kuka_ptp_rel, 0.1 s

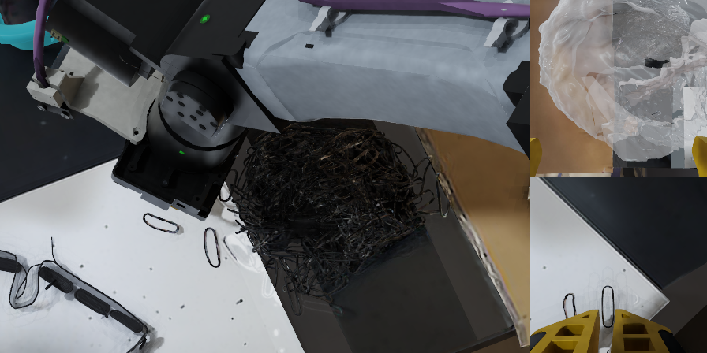R joints 36 104 67 -38 -1 -8, 304 -83 37, 19 17 -97, 69 -72 2, 6. L joints 12 76 98 -83 6 10, 275 347 309, 50 0 -87, 1 -100 0, 93. Camera -61 -3 889, 36 -15 -92, -38 -92 0

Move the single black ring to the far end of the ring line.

R: PTP_REL {A1 0.00, A2 0.42, A3 0.08, A4 0.28, A5 -0.03, A6 0.17}
R: GRIP(1.1)
